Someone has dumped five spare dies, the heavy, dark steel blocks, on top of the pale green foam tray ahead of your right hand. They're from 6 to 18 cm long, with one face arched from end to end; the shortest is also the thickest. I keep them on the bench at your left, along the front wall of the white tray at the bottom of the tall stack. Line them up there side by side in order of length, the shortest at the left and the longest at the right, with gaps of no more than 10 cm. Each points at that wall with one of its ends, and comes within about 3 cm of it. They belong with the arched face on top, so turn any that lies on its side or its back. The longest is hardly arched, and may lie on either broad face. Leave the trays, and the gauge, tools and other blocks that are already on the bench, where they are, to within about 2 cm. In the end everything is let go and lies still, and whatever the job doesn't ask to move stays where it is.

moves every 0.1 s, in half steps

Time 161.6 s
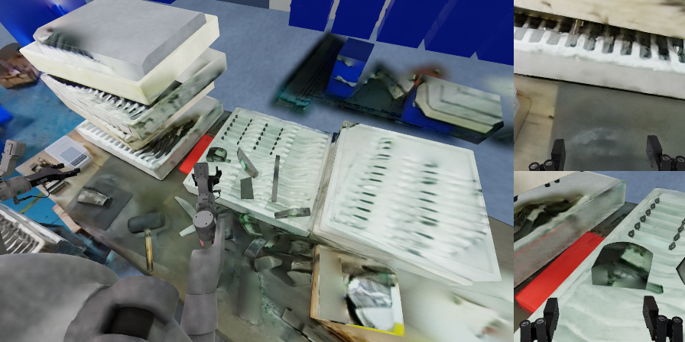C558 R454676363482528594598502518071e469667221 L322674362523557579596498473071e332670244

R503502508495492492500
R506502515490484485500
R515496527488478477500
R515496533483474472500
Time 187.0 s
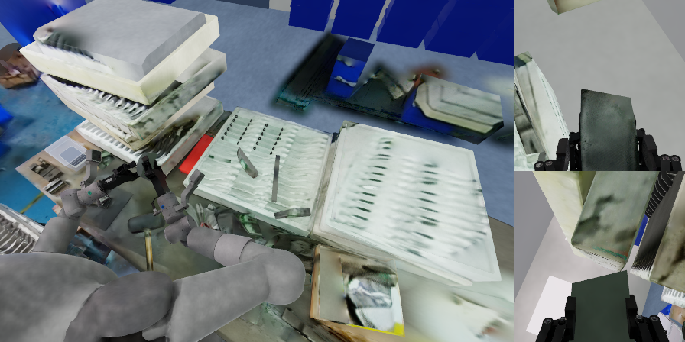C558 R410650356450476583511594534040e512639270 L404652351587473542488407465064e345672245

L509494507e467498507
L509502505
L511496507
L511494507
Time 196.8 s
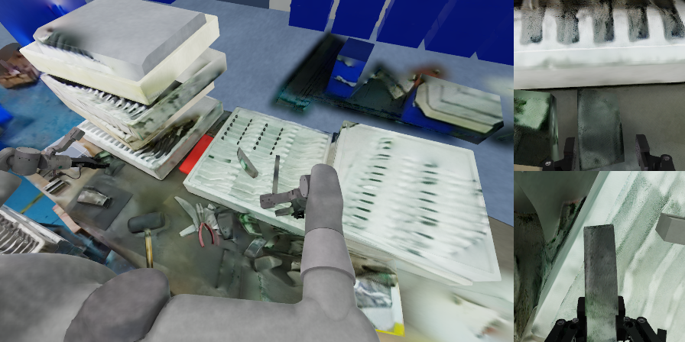C558 R537689327490599511486488598021e529597245 L327702387530579554588499453052e297643274

R501472508
R501474508
R503474508
R501476508
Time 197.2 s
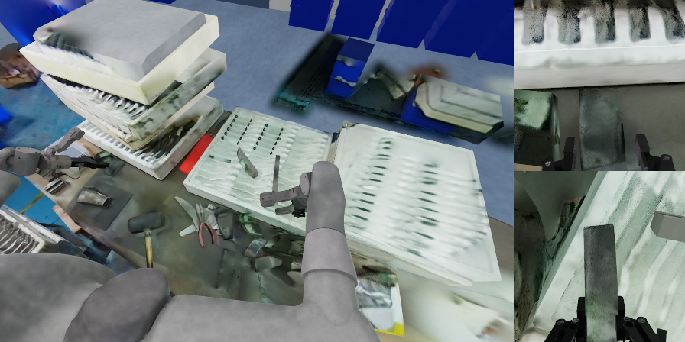C558 R537686327490599511486488598021e529596244 L327702387529579554588500453052e297643274

R501478508
R501478508
R501478508
R503482510
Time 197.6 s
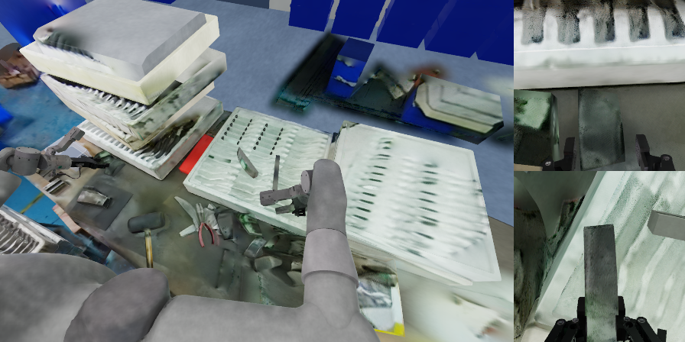C558 R537683327490599511486488598021e529596244 L327702387529579554588499453052e297643274

R503488508
R501490508
R501490508
R501492508
R501492508
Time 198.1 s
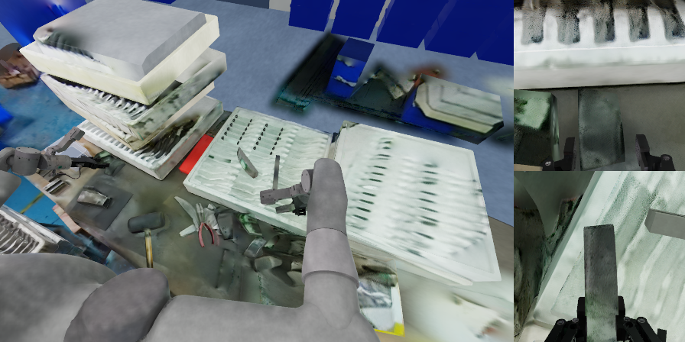C558 R538683327490599511486487598021e529596244 L327702387529579554588499453052e297643274

R501494506
R500496504
hold
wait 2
R477498510
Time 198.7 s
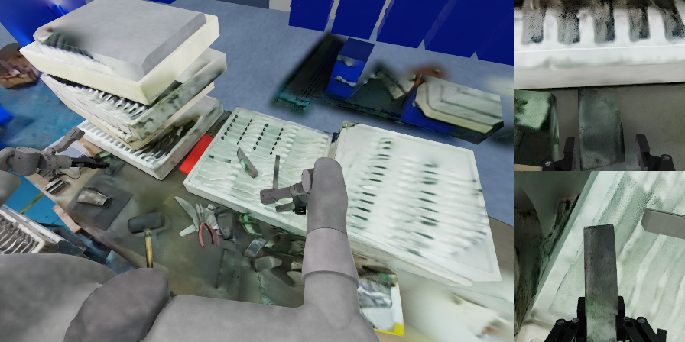C558 R537682328490599512486487598021e529596244 L327702387529579554588499453052e297643274

R454498521498498500490
R415498535496494500490
R392498545496494500490
R379496551496492502490
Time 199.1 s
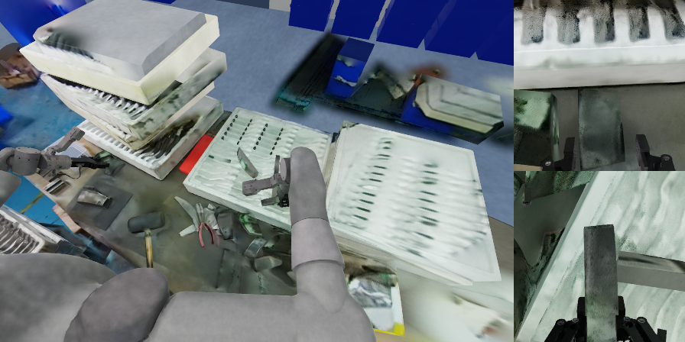C558 R521681335491599509485490598021e529600250 L327702387529579554588499453052e297643274

R379496551496494500490
R377496553496494500490
R375496553496492502490
R379494555498492500490
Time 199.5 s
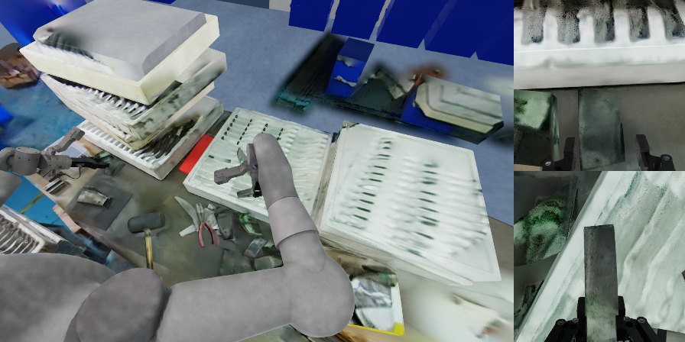C558 R498682344490599504483494598021e526606264 L327702387529579554588499453052e297643274

R379490559500492500490
R379496555498492500490
R381504551498494500490
R381510551498494498490
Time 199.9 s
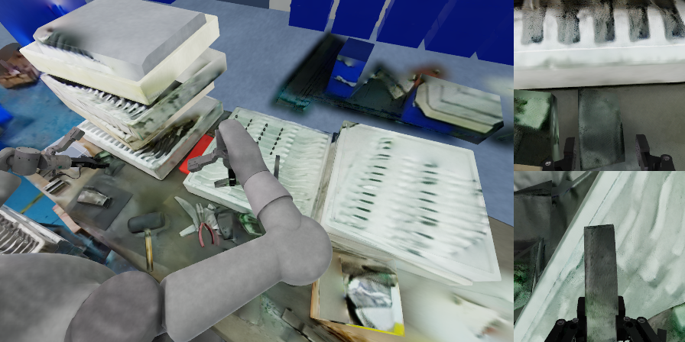C558 R475682354490600502481496598021e518607281 L327702387529579554588499453052e297643274

R380516547498494498490
R380522545496494500490
R380524543496494500490e420496585
R380526543e414490579
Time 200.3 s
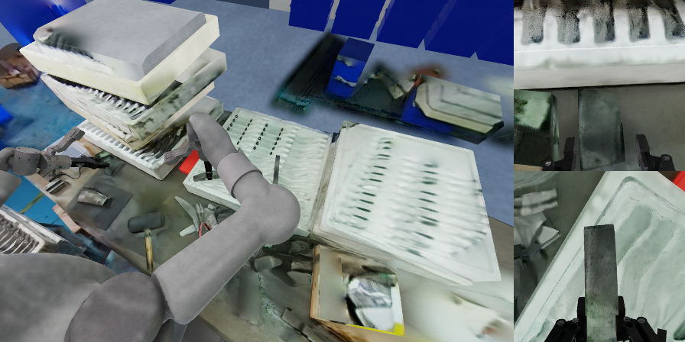C558 R452687363490599499479498598021e504609298 L327702387529579554588499453052e297643274

R384520546500494498490
R419536531
R451554511
R483556496e471504515
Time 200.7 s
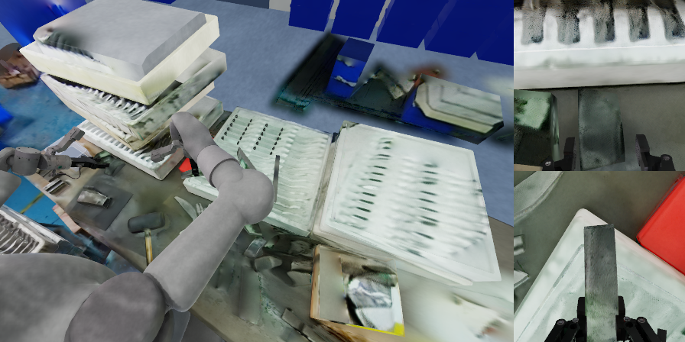C558 R438695369490599500478498597021e492610306 L327702387529579554588499453052e297643274

R493542493e481494512
R502516500
hold
R498502498
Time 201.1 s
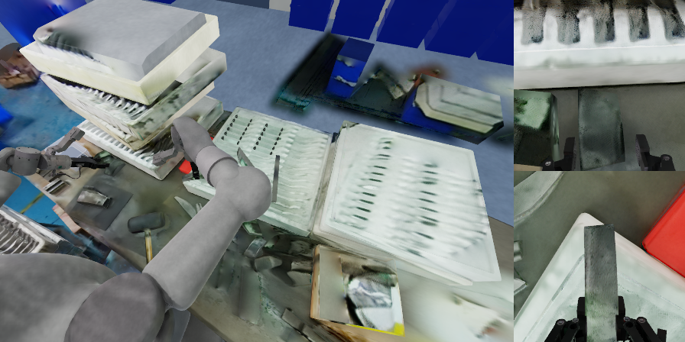C558 R438698369490600499478498597021e491610307 L327702387529579554588499453052e297643274

R496502498
R496502498
hold
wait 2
R500502498498500498515 L523496490502506500500
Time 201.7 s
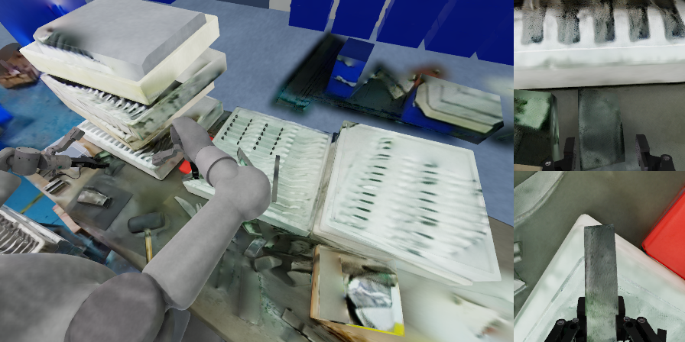C558 R438698369490600499477499597022e490610308 L328702387530579554588499452052e297643273

R500500498498500498515 L546492477502510500500
R500500498500500500513 L574486462502518498500
R504502498 L594480454502524498500
R516484500e504468502 L603480447502526498500
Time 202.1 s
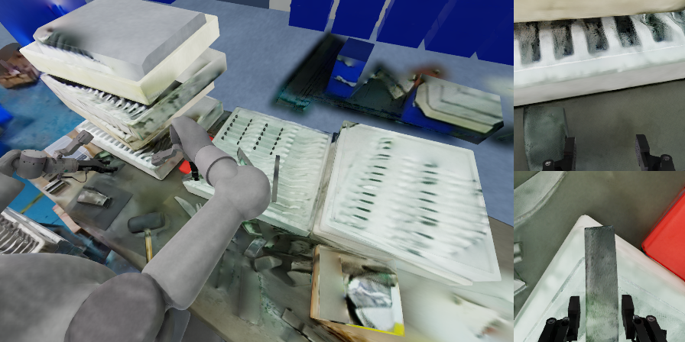C558 R437698368490599498477499597035e491609307 L344698379538578550580499440052e297644271

R524464503e510454501 L607482445502526498500
R542440516504504500500 L607482445502526498500
R546436513502510504500 L609480446502526498500
R555456510505522512500 L609480448502526498500
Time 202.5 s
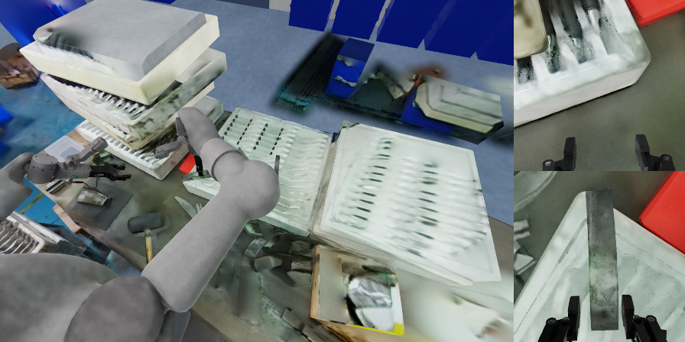C558 R445688370488599500482498598035e496602305 L366694368548576544568499427052e298646270

R557474508508532517500 L609480450502526496500e523518512
R565488503506538517505e563494451 L611478462502526496500e531516525
R564494501506538519505e559498448 L614478470502526496500
R569492503508538517505 L615476484504528498500
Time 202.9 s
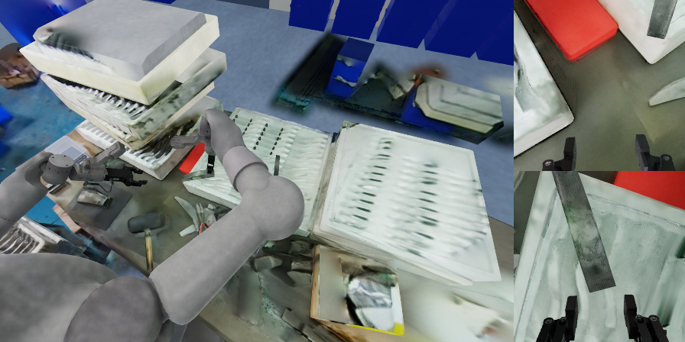C558 R456685372476596511509491599040e508601295 L389690361557574534553498415052e304648276

R566492501506538519500 L616476494504528498500
R564494499506538519500 L616476510502526498500
R566496499506538519500 L615474520502526498500
R566496497506538519505 L609474525504524498500
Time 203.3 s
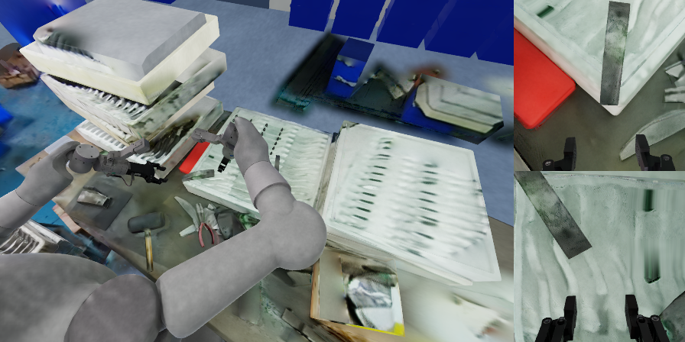C558 R469682373466591524537489592042e517603284 L412685362564573524536498407052e316646289

R566496499506538517505 L601478524504522498500
R566496497506538517506 L578484518504518500500
R564498497506538519500 L558488516502512500500
R566498497506538519500 L527496509
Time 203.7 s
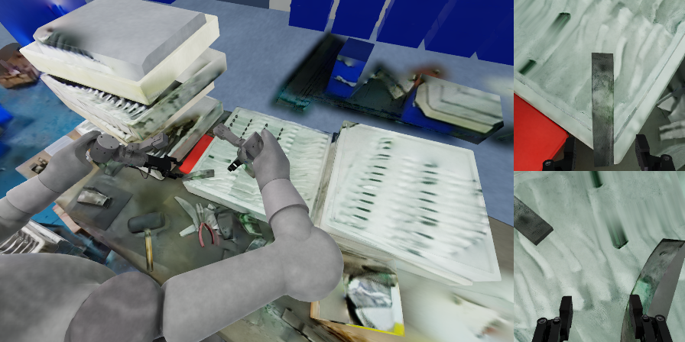C558 R481680374462584539562492578048e523604272 L427682365567572517526499403052e327642298

R566498497506538517500 L508500503
R564498497506536517505
R560498498504534518500
R550498497503528514500
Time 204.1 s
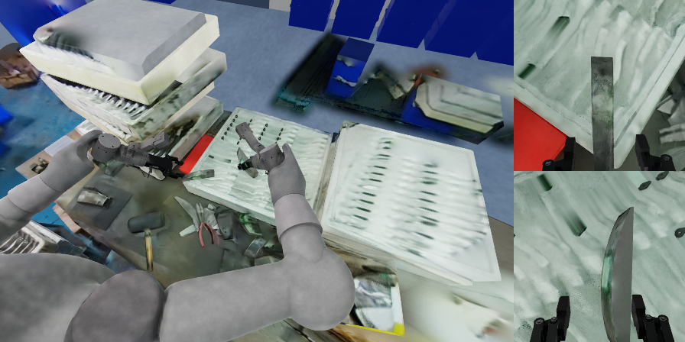C558 R493679375463577552580498559053e526604264 L427682366567572517525499403052e328642299

R540498498503522510500
R520502496500510504500
R506504495
R500502498
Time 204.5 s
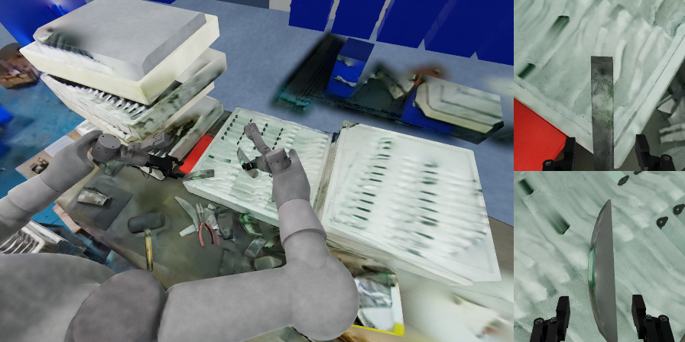C558 R496679375465575555584500554053e527604262 L427682366567572517525500403052e328642299

hold
R495516511 L513514505
R488530521 L527528507500502500500
R477546531 L541542506
R471554535 L547550509500504500500
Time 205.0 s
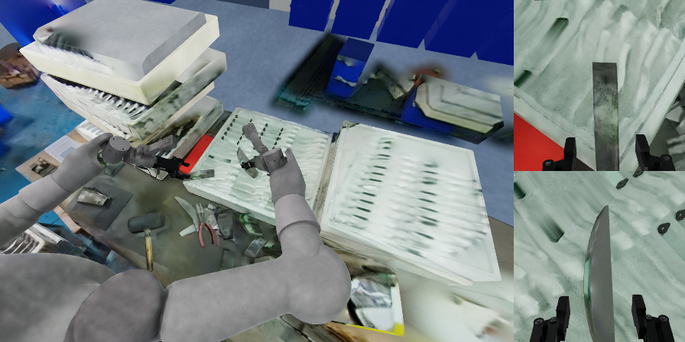C558 R494684380465575556584500553053e525606267 L433688368568572517524500403052e333643300

R478540522 L533534505
R484536516 L522530502
R488540519 L523536506
R485544514 L522540500
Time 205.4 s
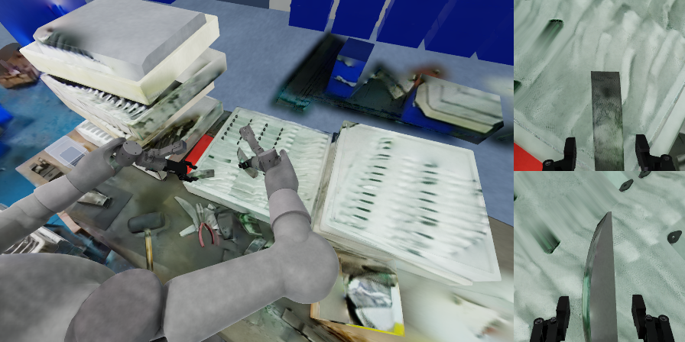C558 R491692384465575556584500554053e522610273 L438695369568572516523500403052e340643300

R489538507 L514536499
R494522503498500502460 L506520499498500500460
R498510500498500502460 L504506498498500500460
R500504500500500500460 L502500500500500500460
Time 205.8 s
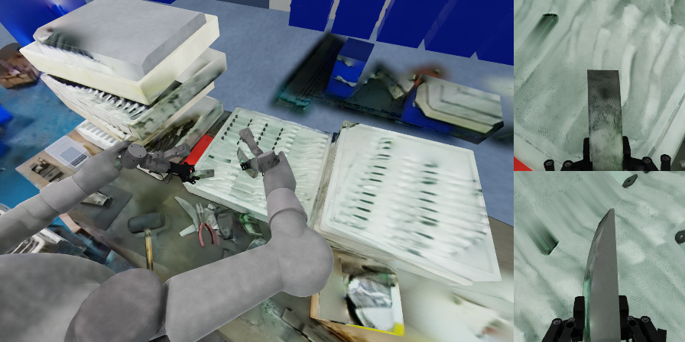C558 R490695385464575555584501554027e521612275 L440699369568572516523500403021e342644300

R498502498500500500473 L502500500500500500479
R498502498500500500473 L502500500500500500480
R498504498500498500473 L502500500500500500480
L500500500500500500480
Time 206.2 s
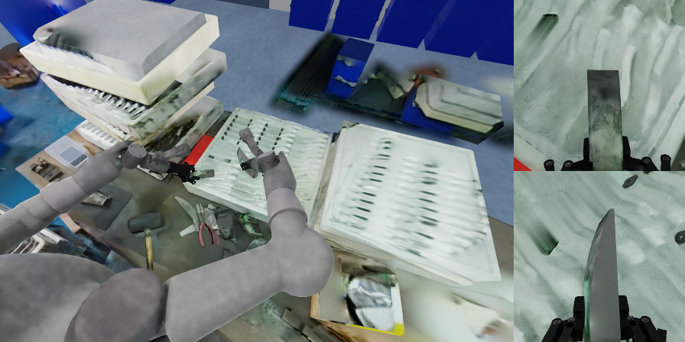C558 R490695385464575555584501554027e521612275 L440699369568572516523500403021e342644300

R498486498 L500484500
R498470498 L500468500
R498438500 L502436502
R501406512 L506408503
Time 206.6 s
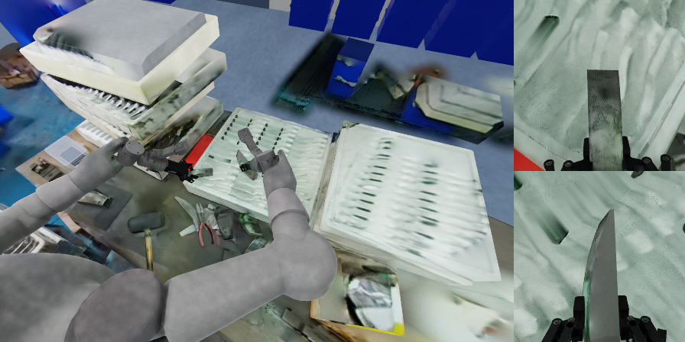C558 R490692382465578552584502555026e522610274 L439693368566573515523499403021e341642301

R502396524508502503490 L509410505
R500408524510502503476 L507428505
R498436520508500503476e505498489 L504458502
R498458518506500503476e502504496 L504476504
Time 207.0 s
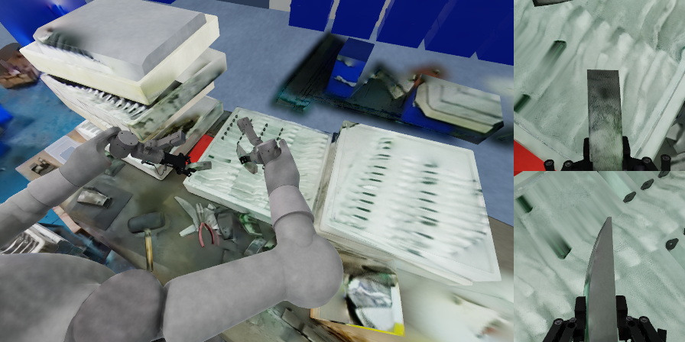C558 R490681383464577553584501554025e523607271 L439683369567573516523500403021e339639303

R499476514506500501490 L504488502
R499482510 L504488502
R497478512506500501490 L504488502
R497478512506500503490 L504488502
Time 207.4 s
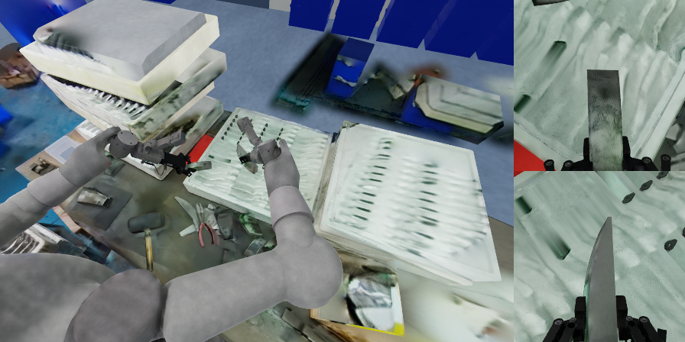C558 R490681384464577554584501554025e523608271 L439683369567573516523499403021e339639303

R499480512 L502488500
R501486508 L502492500
R503492506
R500494504
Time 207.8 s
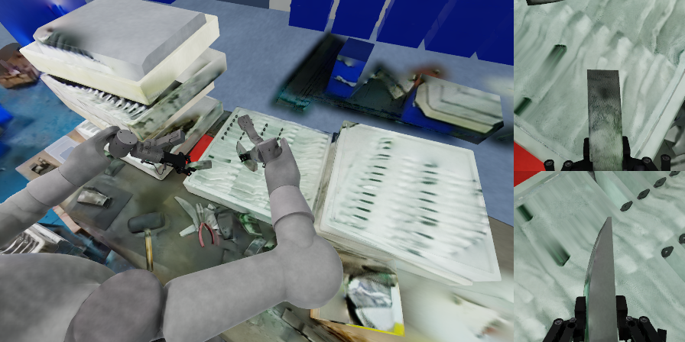C558 R490679384464575555584501554025e523608271 L440682369567572516523500403021e339639303

R500496502
hold
hold
hold
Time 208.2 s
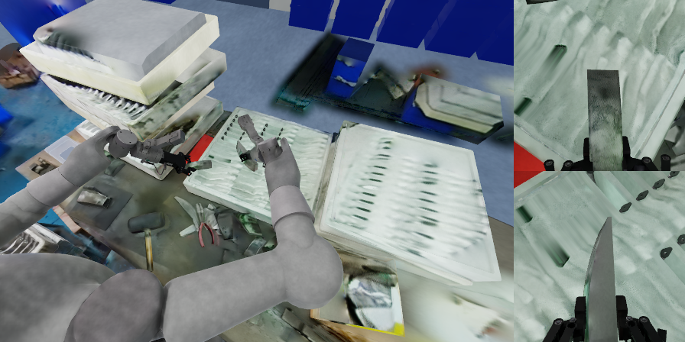C558 R490679385464575555584501554025e523608271 L440682369567572516523500403021e338640303

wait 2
L475506493500494500490
L450514485500488500490
L413530475498480500490
L394534465498476500490
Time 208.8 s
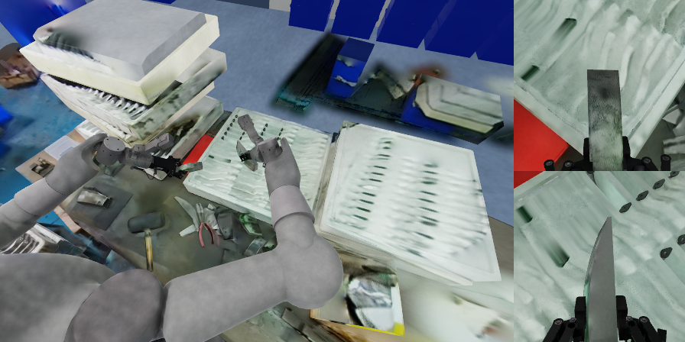C558 R490679385464575555584501554025e523608271 L427684366566572523533500406021e328645296

L381538462500474500490
L383536460500474500490
L383538458498474502490
L383538458498474502490
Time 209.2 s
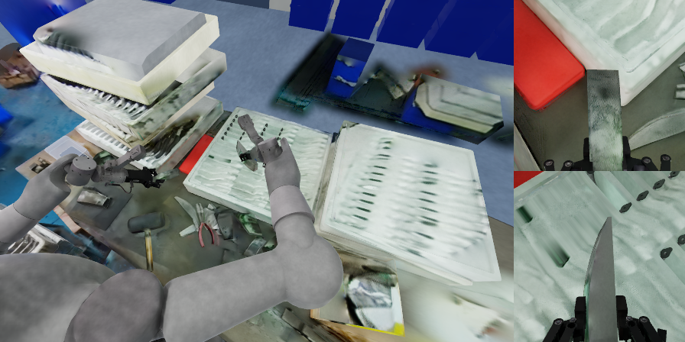C558 R490679385464575555584501554025e523608271 L403691359560572536551500414021e312653277

L383538460498474500490
L381538460500474500490
L385536474500474500490
L388538484498474502490
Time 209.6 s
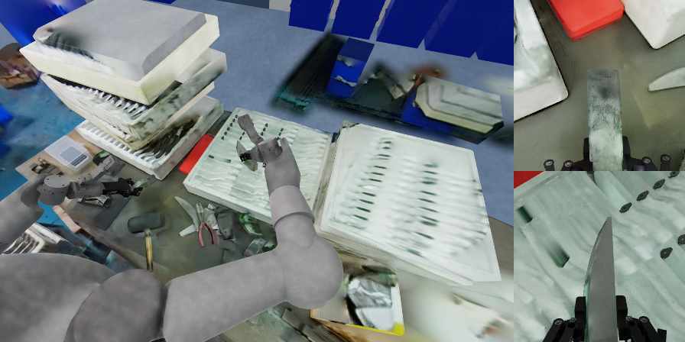C558 R490679385464575555584501554025e523608271 L379697354552572546566500425021e301653258

L392536507500472502490e483500437
L396536521500474502490e495504454
L398536543498472500490
L402536559498472500490
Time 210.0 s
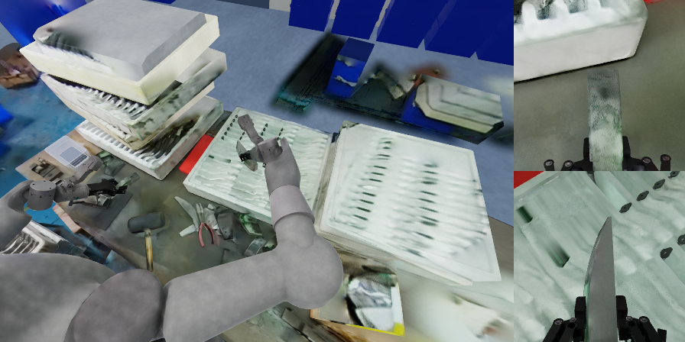C558 R490679385464575555584501554025e523608271 L357704360542572555580500440021e299654251

L411532568500474500490
L417528571502476500490
L436520557502482502490
L452514543500486502490
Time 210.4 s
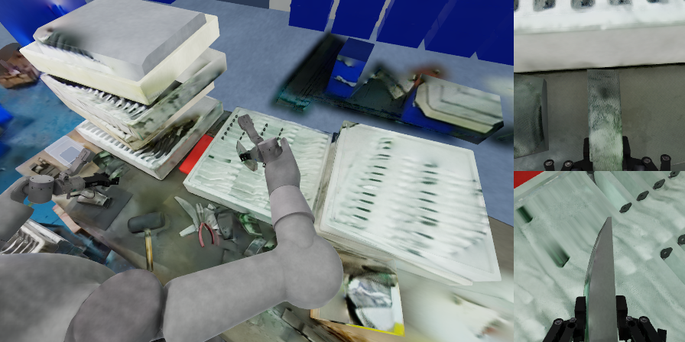C558 R490679385464575555584501554025e523608271 L342710372532572561588501452021e301655255

L478506522500494500490
L493502509
Le508506497
hold
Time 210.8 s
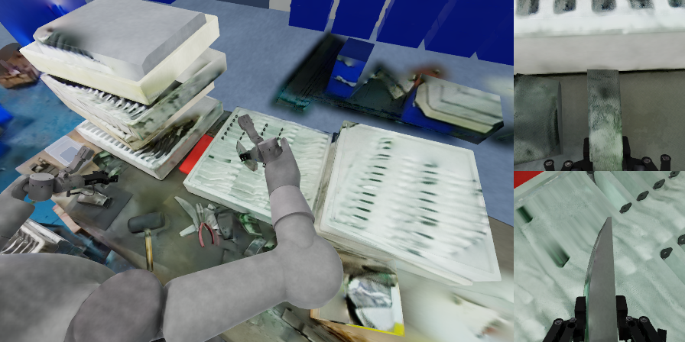C558 R490679385464575555584501554025e523608271 L340710375532572562589501454021e303655257

hold
L498504496
L498504496
hold
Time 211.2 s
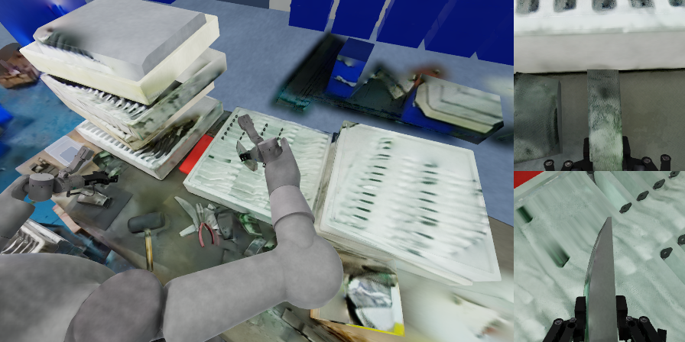C558 R490679385464575555584501554025e523608271 L340710375531572562589501454021e303656257

hold
hold
hold
R475496491498492500490 L505510508
R450492481496484500490 L508522515
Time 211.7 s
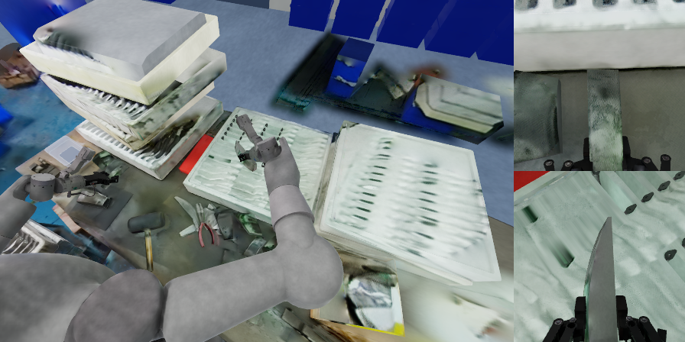C558 R487678384462575553582501557025e523607271 L340712375531572562589501454021e304656257

R412488467494474503490 L512530521
R393486459492468503490 L512530521502500502490
R378484452492464505490 L510526515
R379484454492464505490 L507522509
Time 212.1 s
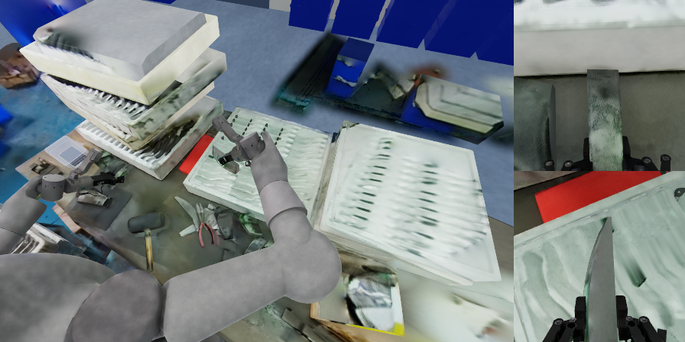C558 R466674375449576540567507574025e522607274 L342718378531572562589502454021e307658260

R381486454492464503490 L503520506
R379484454492464503490 L503518506
R379482454492464505490e476516541 L502510504500500500514
R378484452492462505490e471520545 L502506500498500500514
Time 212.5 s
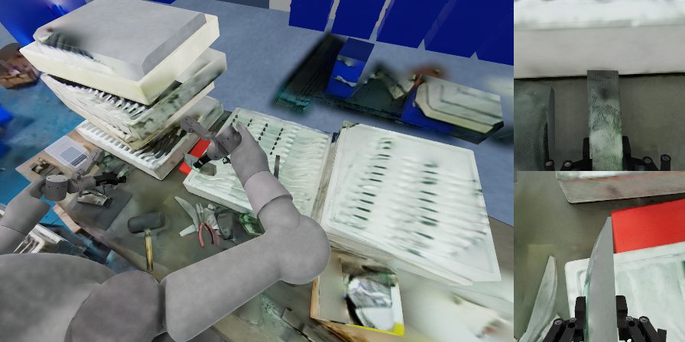C558 R442670367439576522546512588025e518608281 L342719380531571563589502454027e308658261

R376488451492464505490 L500506496498500500512
R376492447490464503490 L499510494
R384486452492464503490 L497490486
R391486457492466505490 L492468479
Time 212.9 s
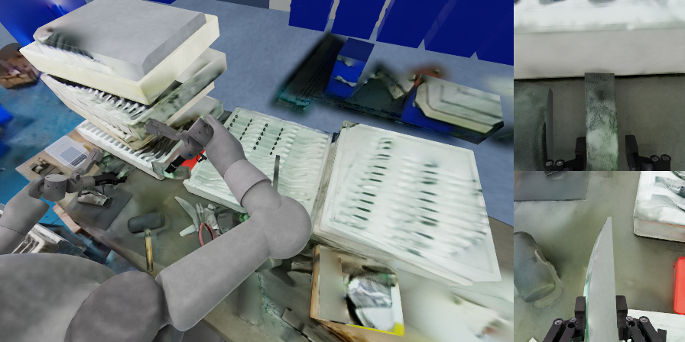C558 R418666357433574502522517596025e511609291 L343717379531571563589501454034e307658260

R416492468494474503490 L487440473502500502500
R437496474494482501490 L489428469504502504500
R468500485496492500490 L506438463511508507500
R489504491 L520448464519512510500
